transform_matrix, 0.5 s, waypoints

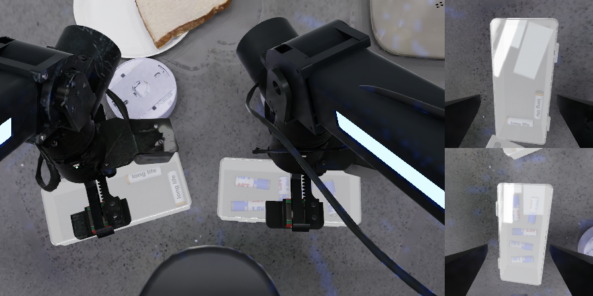R 317 -80 86, -14 2 -99, 99 -4 -14, 83. L 312 142 84, -13 -4 -99, 95 28 -14, 83. Camera 158 -4 719, 30 0 -95, -2 -100 0
right matrix: 0.041 0.990 -0.139 0.317 0.999 -0.038 0.020 -0.080 0.014 -0.139 -0.990 0.086; gripper: 0.083
left matrix: -0.286 0.949 -0.130 0.312 0.958 0.283 -0.042 0.142 -0.003 -0.137 -0.991 0.084; gripper: 0.083

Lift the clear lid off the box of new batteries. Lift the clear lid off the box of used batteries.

right matrix: 0.050 0.985 -0.166 0.313 0.999 -0.049 0.006 -0.083 -0.002 -0.166 -0.986 0.083
left matrix: -0.287 0.946 -0.152 0.309 0.958 0.283 -0.047 0.141 -0.002 -0.159 -0.987 0.082
